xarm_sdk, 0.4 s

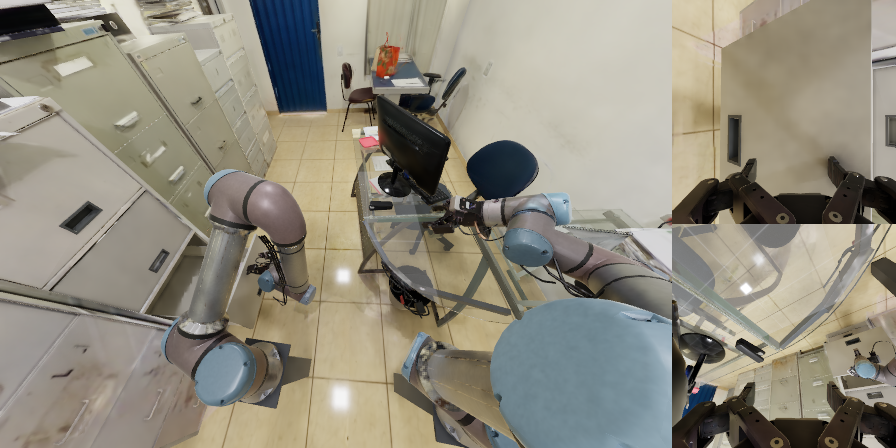R 516 -218 227, 38 67 -64, -87 50 0, 87. L 356 535 -150, -7 81 -58, -4 58 82, 87. Camera 57 26 771, 58 12 -80, 13 -99 -5
right.set_servo_cartesian([515.7, -218.1, 226.6, -180.0, 50.1, -119.7])
right.set_gripper_position(841)
left.set_servo_cartesian([356.0, 534.5, -149.7, 125.3, -0.1, -175.5])
left.set_gripper_position(844)

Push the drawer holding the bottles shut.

right.set_servo_cartesian([515.8, -218.1, 226.5, -180.0, 50.1, -119.7])
right.set_gripper_position(849)
left.set_servo_cartesian([350.8, 571.9, -149.0, 125.1, -0.2, -175.3])
left.set_gripper_position(846)
